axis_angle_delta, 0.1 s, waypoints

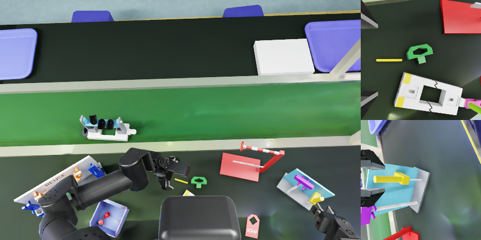R 171 -473 180, 56 -18 -81, 30 95 0, 34. L 311 65 59, -12 -40 -91, -96 29 -1, 98. Camera 76 23 1252, 38 2 -92, 1 -100 -2

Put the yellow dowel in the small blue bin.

right position: 0.0 0.0 0.0; rotation: 0.37 0.92 0.08 0.2; gripper: 3.4
left position: -0.2 -1.1 -2.6; rotation: 0.02 0.16 0.99 0.2; gripper: 5.8
